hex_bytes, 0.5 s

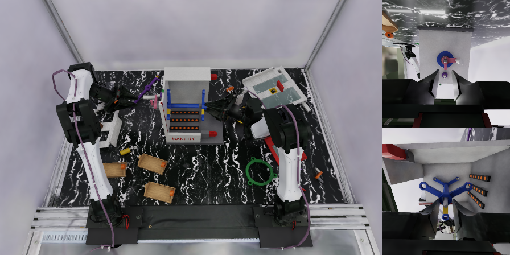R 61 831 603, -85 1 52, 0 100 -3, 31. L -250 804 611, 75 66 -1, -1 3 100, 32. Camera 959, -1 86 52, 100 1 0

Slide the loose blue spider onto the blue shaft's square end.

7A580683080E7A8807FFF800800800800800800A13
